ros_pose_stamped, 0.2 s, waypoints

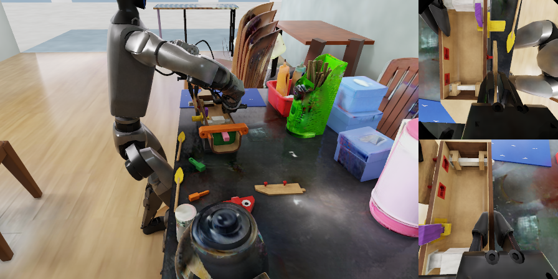R 275 -109 88, 14 66 -74, 97 -23 -1, 8. L 189 -1 119, -11 -44 -89, -98 22 2, 6. Camera -124 -886 519, 33 78 -54, 92 -39 0
right_pose: {position: {x: 0.2750, y: -0.1087, z: 0.0885}, orientation: {x: -0.732, y: -0.577, z: -0.281, w: 0.231}}
right_gripper: {position: 0.0082}
left_pose: {position: {x: 0.1889, y: -0.0012, z: 0.1193}, orientation: {x: 0.611, y: -0.757, z: 0.138, w: 0.186}}
left_gripper: {position: 0.0058}

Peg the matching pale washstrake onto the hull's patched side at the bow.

right_gripper: {position: 0.0000}
left_pose: {position: {x: 0.1904, y: -0.0027, z: 0.1193}, orientation: {x: 0.611, y: -0.756, z: 0.136, w: 0.190}}
left_gripper: {position: 0.0000}
